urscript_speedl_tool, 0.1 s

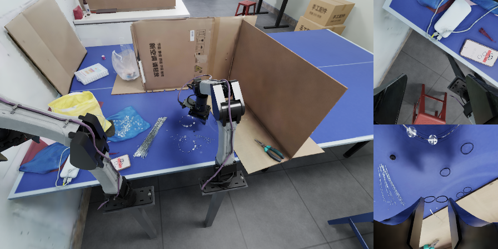R 101 732 688, -4 99 13, 40 -10 91, 35. L -526 463 315, -38 84 39, 71 -1 71, 87. Camera 793, 0 75 67, 100 0 0

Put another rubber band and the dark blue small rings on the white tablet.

speedl(in_tool([0.122, -0.084, -0.026, -0.07, 0.13, -0.16]), a=5) # right
rq_move(164) # right
speedl(in_tool([0.000, 0.000, 0.000, 0.00, 0.00, 0.00]), a=5) # left
rq_move(0) # left
